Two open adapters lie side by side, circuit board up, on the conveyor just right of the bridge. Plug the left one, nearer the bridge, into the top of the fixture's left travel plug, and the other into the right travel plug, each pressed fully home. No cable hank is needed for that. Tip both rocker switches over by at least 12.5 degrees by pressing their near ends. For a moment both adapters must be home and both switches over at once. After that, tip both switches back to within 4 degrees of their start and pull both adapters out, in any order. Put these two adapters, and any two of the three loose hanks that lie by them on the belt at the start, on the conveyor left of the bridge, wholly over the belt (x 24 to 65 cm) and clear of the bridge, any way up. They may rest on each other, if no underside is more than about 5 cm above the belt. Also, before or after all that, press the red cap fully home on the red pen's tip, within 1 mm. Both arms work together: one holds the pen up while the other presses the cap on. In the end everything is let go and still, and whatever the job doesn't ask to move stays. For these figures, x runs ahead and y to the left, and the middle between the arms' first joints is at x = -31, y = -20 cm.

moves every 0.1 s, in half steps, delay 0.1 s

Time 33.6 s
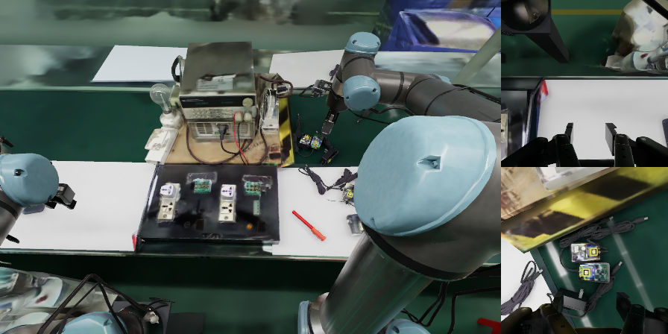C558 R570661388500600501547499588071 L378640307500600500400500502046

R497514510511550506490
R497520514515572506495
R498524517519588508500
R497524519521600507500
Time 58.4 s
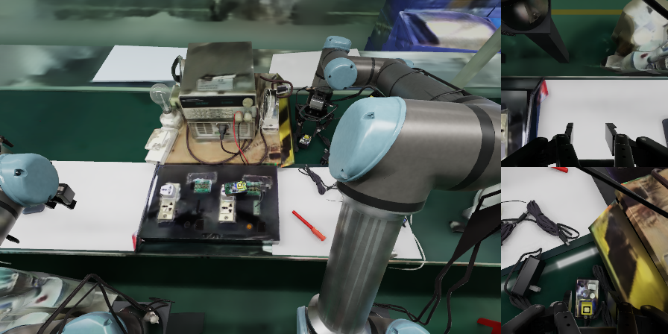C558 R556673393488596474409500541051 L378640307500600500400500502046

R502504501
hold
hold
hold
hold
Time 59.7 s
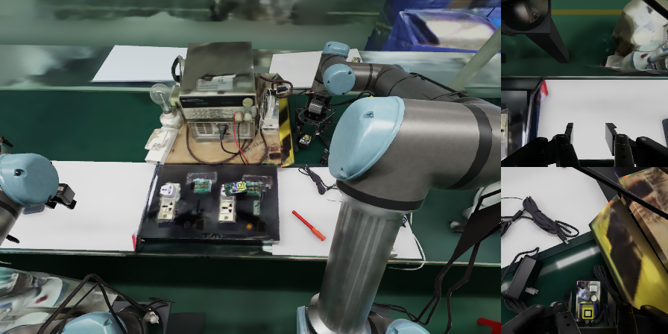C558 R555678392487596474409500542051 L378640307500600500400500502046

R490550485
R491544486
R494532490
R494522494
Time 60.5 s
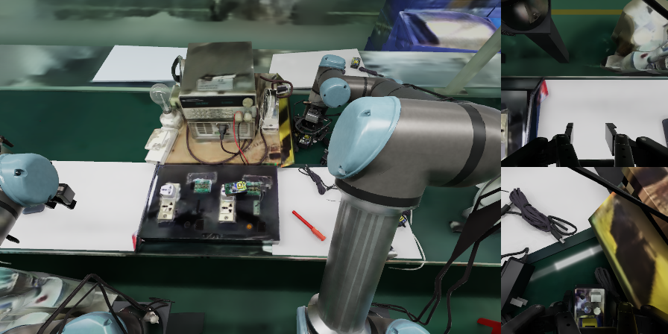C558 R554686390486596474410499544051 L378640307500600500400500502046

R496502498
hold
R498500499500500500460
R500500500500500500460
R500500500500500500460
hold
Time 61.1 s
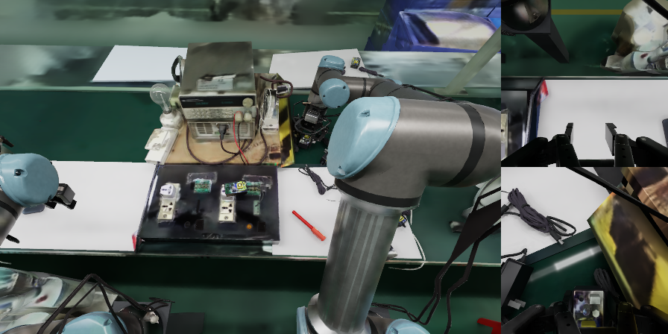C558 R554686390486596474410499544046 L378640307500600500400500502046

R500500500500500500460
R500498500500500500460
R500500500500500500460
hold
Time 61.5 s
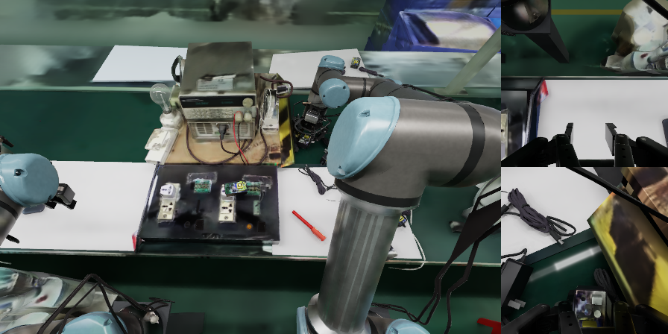C558 R554686390486596474410499544042 L378640307500600500400500502046

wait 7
R500486500
R500472500
R499436497
R496402498503502499490
R477386472505510496490
R454380446504518493490
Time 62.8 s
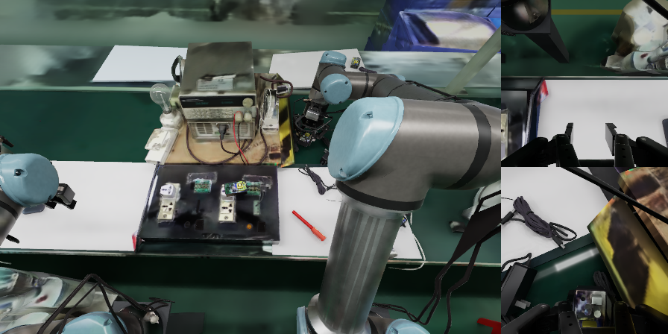C558 R554680389486595474410499544042 L378640307500600500400500502046

R425386410506528489490
R401396379504538488490
R385402359505544487490
R376406350508548486490
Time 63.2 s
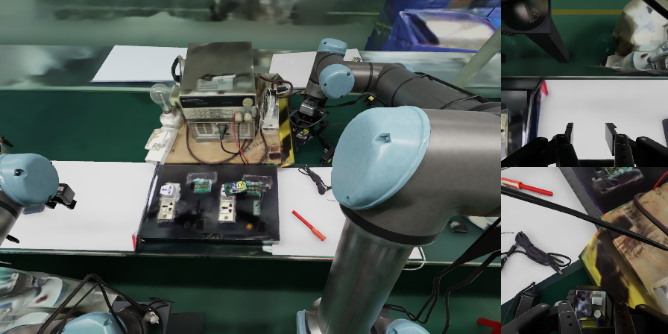C558 R546667380487596477415502553042 L378640307500600500400500502046

R371410343508550486490
R367412341508550484490
R357418347508552484490
R347424353508552484490
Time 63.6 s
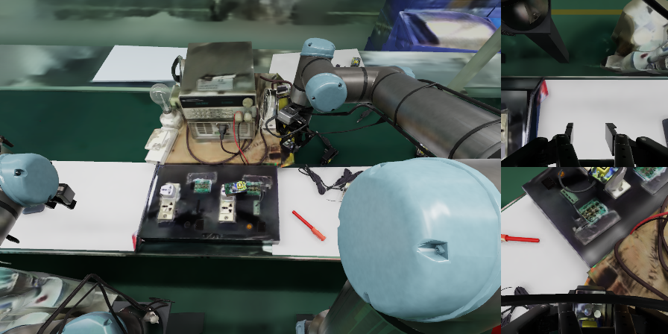C558 R530656362489598482428505569042 L378640307500600500400500502046

R334434369508554486490
R321444382509554487490
R307458402509554487490
R296468419510554490490
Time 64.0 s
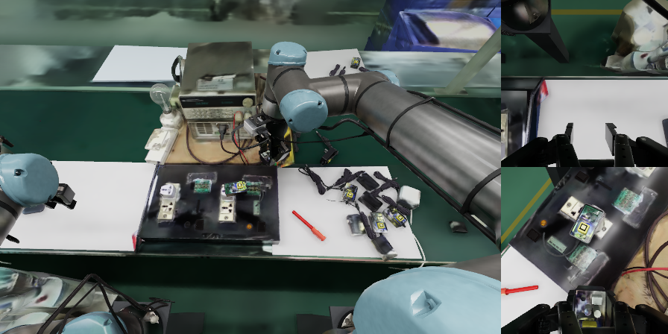C558 R511648346492599487446507584042 L378640307500600500400500502046

R287480436510554490490
R281484451512554490490
R277492458512552490490
R276494462511552492490
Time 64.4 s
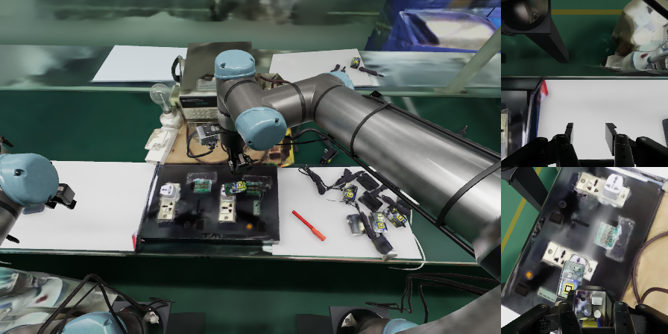C558 R486645337494600492466505594042 L378640307500600500400500502046

R278496466511552492490
R280496467511550492490
R300508471508546493490
R322518473508540493490
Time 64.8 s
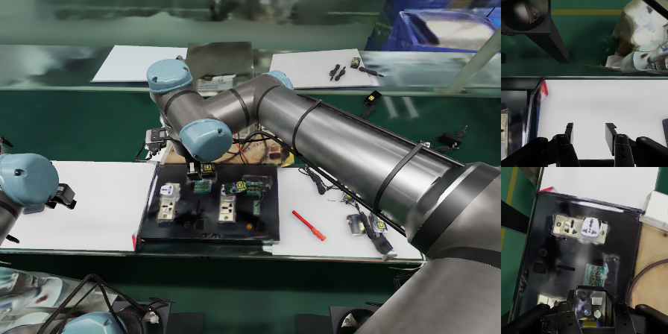C558 R459645333497600497487502599042 L378640307500600500400500502046

R368542480506530494490
R410562486505520496490
R446564491504512497490
R470560497503506499490
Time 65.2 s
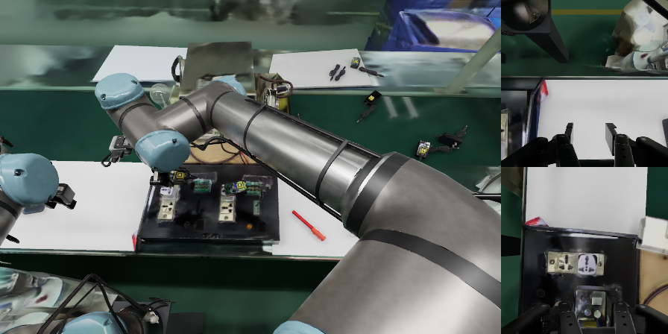C558 R442649330500600500501500600042 L378640307500600500400500502046

R484542500
R494528499
R497516501
R500508500
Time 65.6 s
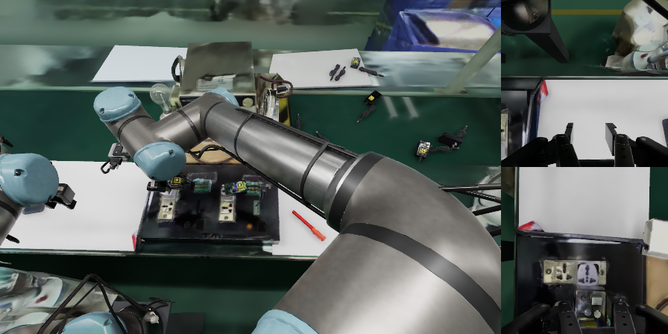C558 R439654330500600501503499600042 L378640307500600500400500502046

hold
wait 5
R492510502
R485520503
R480526503
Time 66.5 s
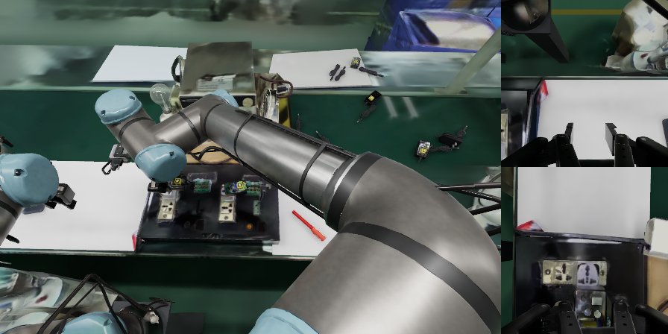C558 R439656330500600501503499600042 L378640307500600500400500502046

R479528505
R484520505
R489514503
R494506503
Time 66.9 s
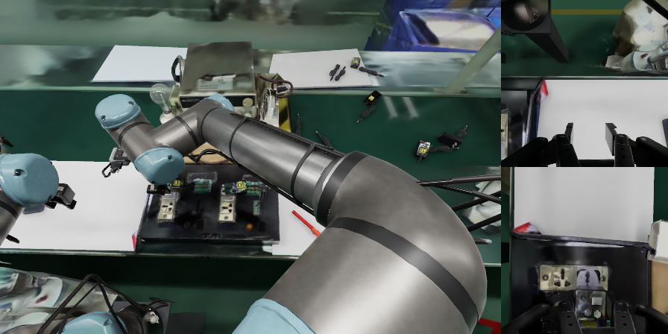C558 R437659330500600501503499600042 L378640307500600500400500502046

R496502503
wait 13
R500512500
R500514500
R500514500
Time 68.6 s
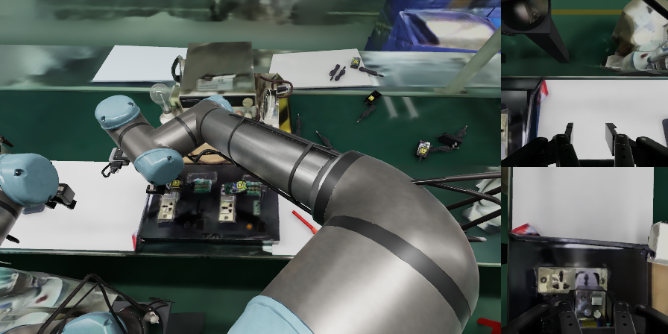C558 R436660331500600501503499600042 L378640307500600500400500502046

R501514498
R501512498
R504512497498502499490
R505510496497502496490
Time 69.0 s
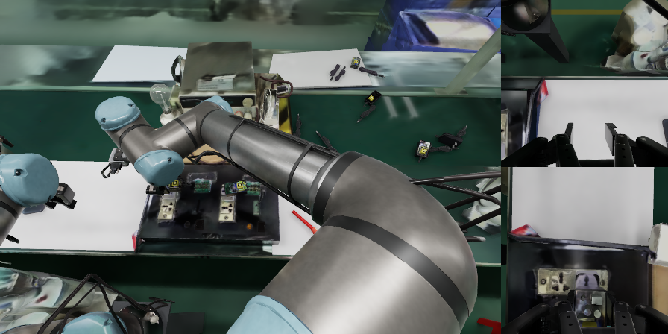C558 R436660331499600502503499600042 L378640307500600500400500502046

R506508494
R506508494
R506506494
R506506494501500498490
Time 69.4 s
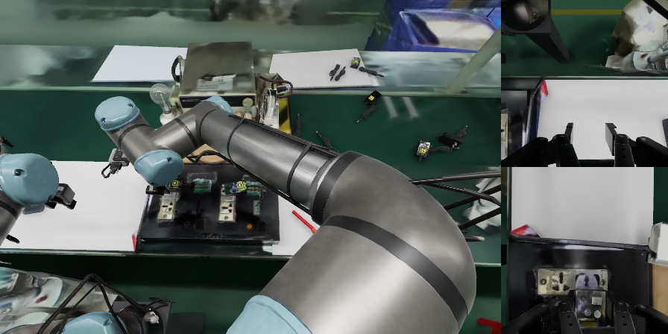C558 R436660331500600501503499600042 L378640307500600500400500502046

R503506495504500500490
R502506496506500501490
R501504498508500502490
R501504498508500502490
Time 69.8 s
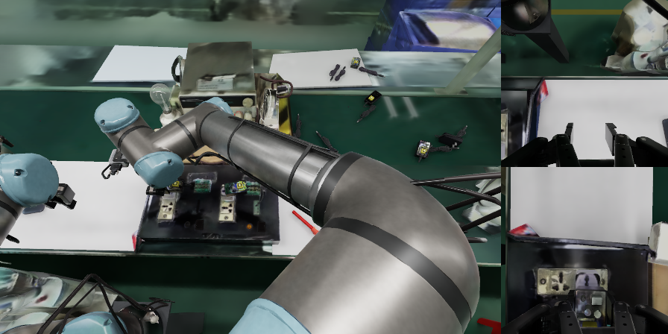C558 R436660331500600503503497600042 L378640307500600500400500502046

R501504498508500502490
R502504501
R503502499
hold
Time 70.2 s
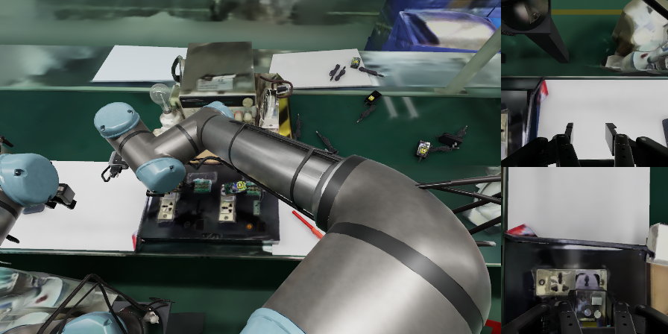C558 R436660331499600506503494600042 L378640307500600500400500502046

R503502499
R500500500
hold
R500498500
R501496498
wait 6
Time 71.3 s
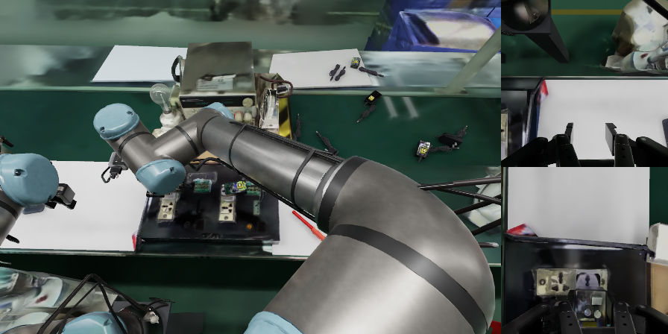C558 R436660330499600507503493600042 L378640307500600500400500502046

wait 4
R499502502
hold
R499504502
R499504502
R500506500
R500508500
R500508500
R501508498
R501510498
R501510498
R501510498
R501508498
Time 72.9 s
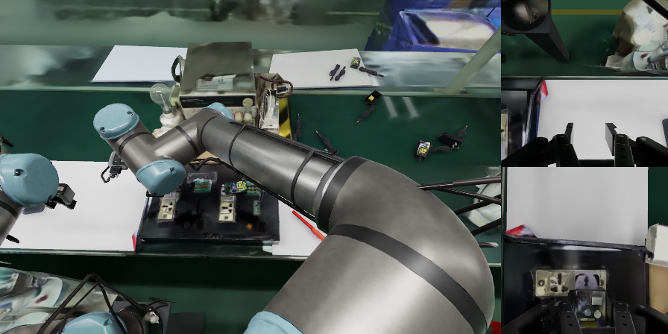C558 R436660331498600507503493600042 L378640307500600500400500502046

R500500500
hold
R500498500
R501496498
R501494498
R501494498
R501492498
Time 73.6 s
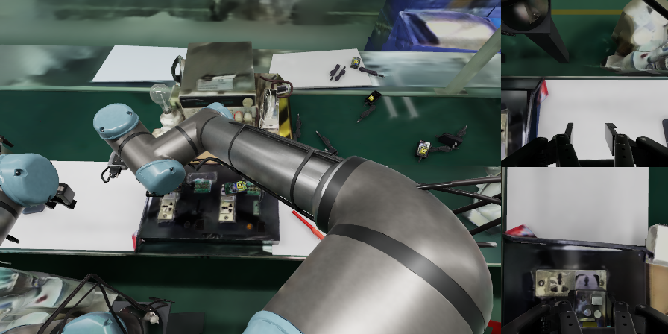C558 R436660331499600507503493600042 L378640307500600500400500502046

R500488500497500501490
R501490498496498500490
R501490498494498499490
R502490501492496498490
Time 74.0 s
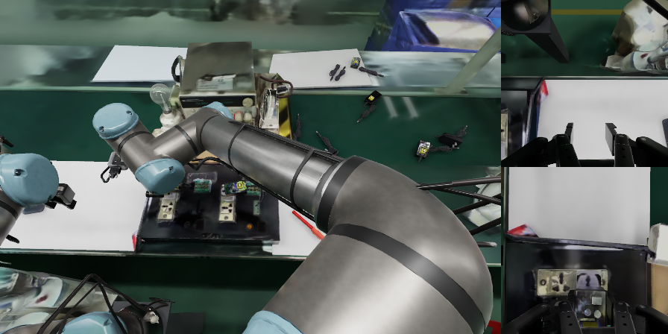C558 R436660330499600506503494600042 L378640307500600500400500502046

R504494502489498499490
R504496502491498500490
R504496502491498500490
R502496501
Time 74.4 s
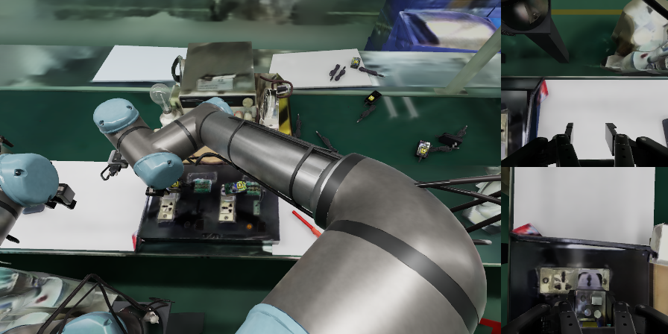C558 R436660330500600502502498600042 L378640307500600500400500502046

R501496503
R501496503
R501496503
R501496503
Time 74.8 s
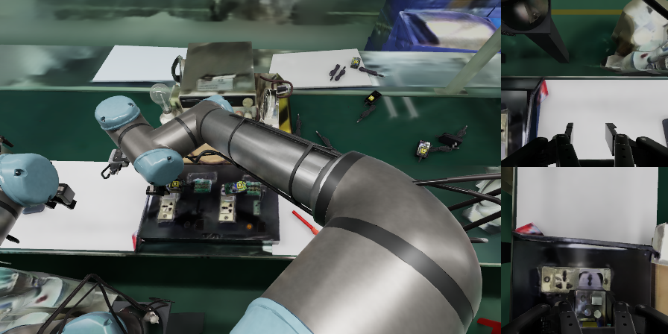C558 R436660330500600500501500600042 L378640307500600500400500502046

R501496503
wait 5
R498502499
R498506499501500498490
R498506499
R498508499
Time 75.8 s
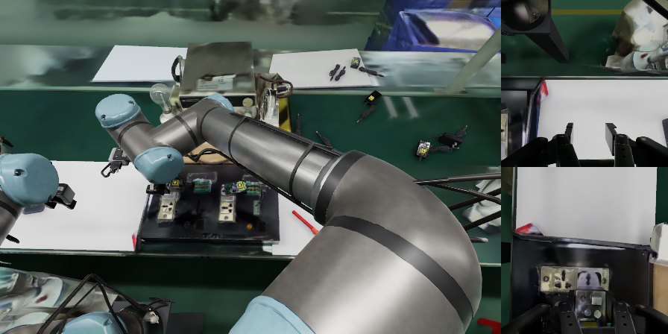C558 R437659330500600500501500600042 L378640307500600500400500502046

R496510498
R498510499
R498508499
R498508499
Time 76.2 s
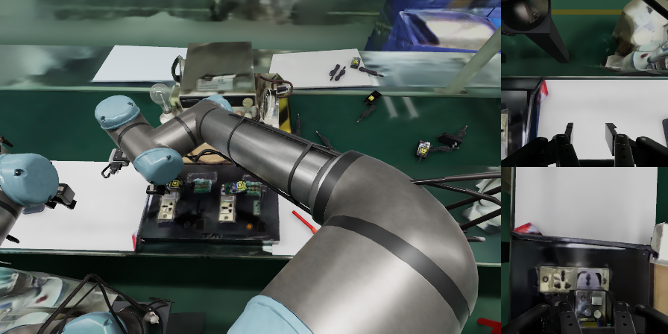C558 R436660330500600500501500600042 L378640307500600500400500502046

R499510497
R499510497
R499510497
R500512496
R500512496
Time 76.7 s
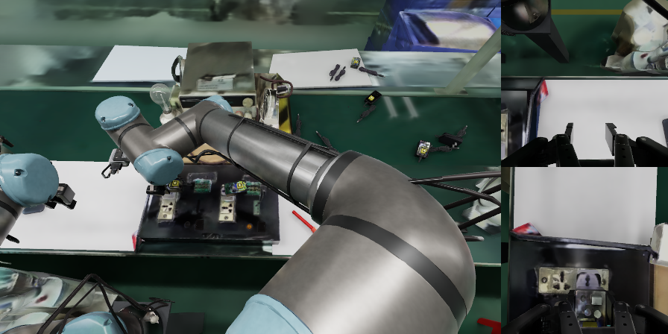C558 R436660331500600501501499600042 L378640307500600500400500502046

R502512496
R502510496
R502510496
R504508497
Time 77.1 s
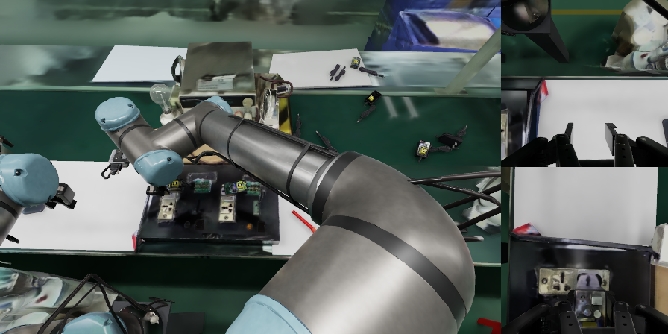C558 R436661330500600501501499600042 L378640307500600500400500502046

R501504498
R501504498
R501506498
R501506498
R501508498
R501506498
R501506498
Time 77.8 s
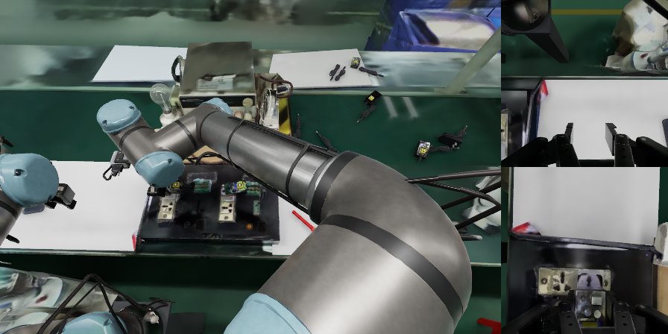C558 R436662330500600500501500600042 L378640307500600500400500502046

R501504498
R500504500
R500504500
R500500500
hold
R499498502
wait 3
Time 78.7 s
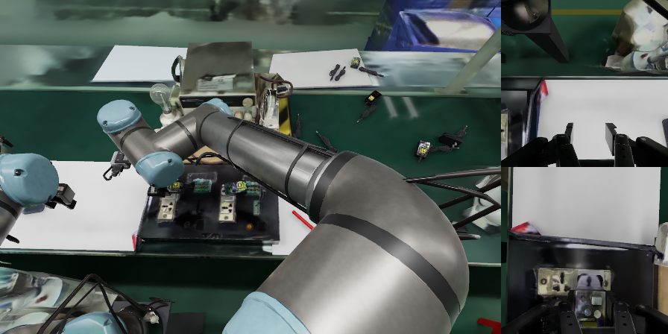C558 R436662330500600500501500600042 L378640307500600500400500502046

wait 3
R500500500
R500502500
hold
R499504502
R499504502
R499506502
R499506502
R499506502
R500500500
hold
R501498498
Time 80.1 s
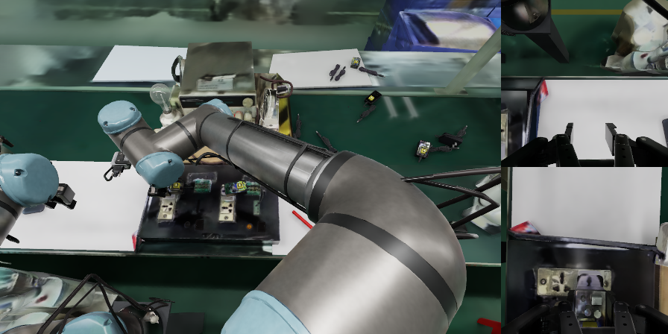C558 R436663330501600500501500600042 L378640307500600500400500502046

hold
hold
hold
hold
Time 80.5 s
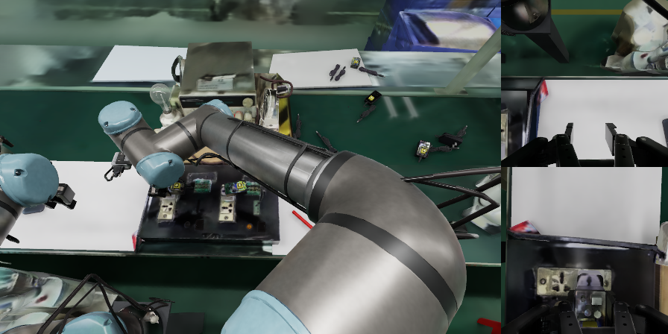C558 R436663330501600500501500600042 L378640307500600500400500502046

R500496500
R500496500
hold
R500498500
R500500500
R501502498
R501504498
R500504500
R500504500
R500504500
R500506500
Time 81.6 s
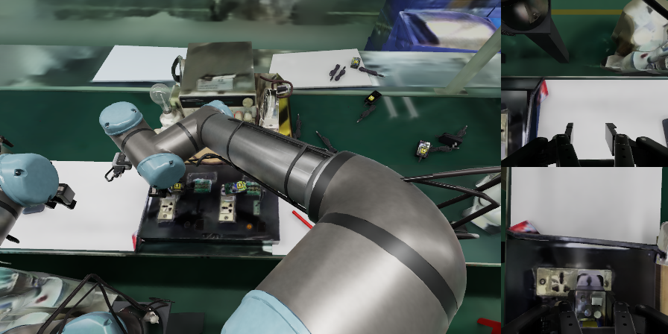C558 R436664330500600500501500600042 L378640307500600500400500502046

R500506500
R500506500
R500506500
R501504498
R501504498
hold
R501502498
R500500500
hold
R500498500
R500496500
R500496500
R499496502
R498496504
R497496505
